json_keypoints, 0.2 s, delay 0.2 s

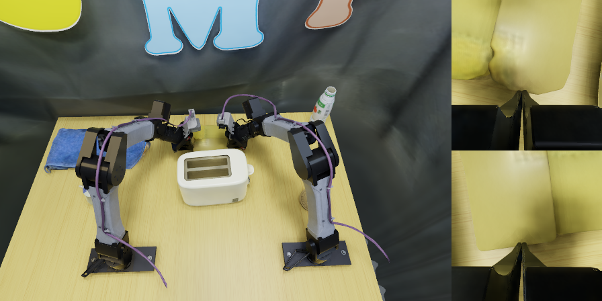R 411 -42 39, 9 76 -65, 99 -15 -3, 0. L 408 102 43, 14 -75 -64, -98 -21 3, 0. Camera -169 -14 923, 53 -2 -84, -3 -100 0
{"right": {"points": [399.6, -132.6, 116.2, 401.0, -40.3, 38.8, 420.8, -43.3, 38.2]}, "left": {"points": [390.9, 192.4, 120.6, 397.8, 99.9, 43.8, 417.3, 104.1, 43.1]}}

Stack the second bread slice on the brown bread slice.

{"right": {"points": [433.1, -130.1, 139.4, 439.9, -34.9, 65.9, 459.6, -38.6, 65.7]}, "left": {"points": [428.3, 191.7, 137.0, 437.0, 96.8, 63.3, 456.5, 100.9, 63.1]}}
